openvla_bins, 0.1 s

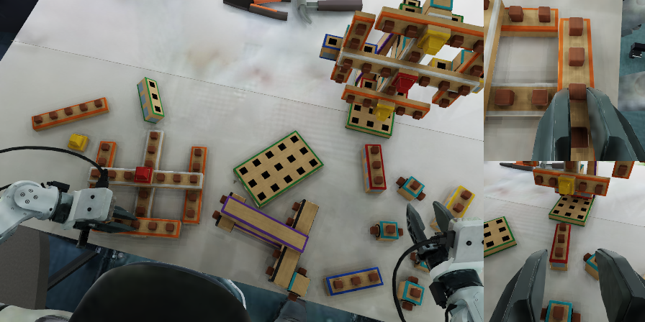R 287 76 558, -7 -75 65, 100 -6 4, 39. L -202 113 644, 75 32 58, -8 91 -40, 13. Camera 687, 0 -38 -92

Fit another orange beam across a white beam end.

128 128 128 128 128 128 121 128 128 127 128 129 128 0
